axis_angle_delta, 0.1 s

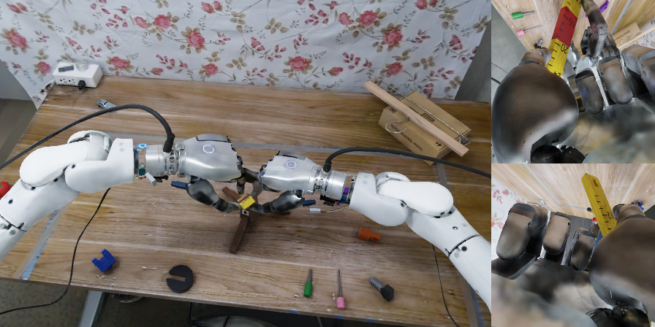R 470 -14 180, -20 72 -67, -63 -62 -47, 28, tips 31 -140 245, 30 -178 244, 29 -143 144, 51 -138 138, 63 -148 117. L 419 -10 257, -2 -41 -91, 58 -75 32, 23, tips -41 153 228, -42 188 229, -14 157 133, 6 159 130, 23 168 117. Camera 36 -36 891, 60 4 -80, 6 -100 0

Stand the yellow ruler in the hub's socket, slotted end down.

right position: -0.1 0.6 -0.4; rotation: 0.87 -0.27 0.42 0.3; gripper: 2.6; thumb: 0.0 0.1 0.0; index: 0.0 0.0 0.0
left rotation: -0.24 -0.80 0.55 0.1; gripper: 0.0; middle: 0.0 0.0 0.0; ring: 0.0 0.0 0.0
